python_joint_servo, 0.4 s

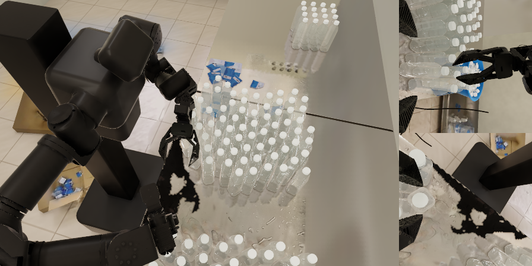R joints 74 -82 -64 -123 -11 -14 82, 246 -325 235, -22 30 -93, 81 59 0, 45. L joints 3 23 -37 -147 -2 52 -46, 240 -137 271, 10 -93 -35, -99 -10 0, 86. Camera 431 -526 1148, -14 53 -84, 97 26 0
right.servo_j([1.294, -1.425, -1.110, -2.152, -0.189, -0.241, 1.425])
right.gripper.move(0.045)
left.servo_j([0.049, 0.401, -0.645, -2.574, -0.029, 0.907, -0.800])
left.gripper.move(0.086)

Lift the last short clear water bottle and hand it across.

right.servo_j([1.325, -1.454, -1.064, -2.117, -0.144, -0.263, 1.350])
right.gripper.move(0.040)
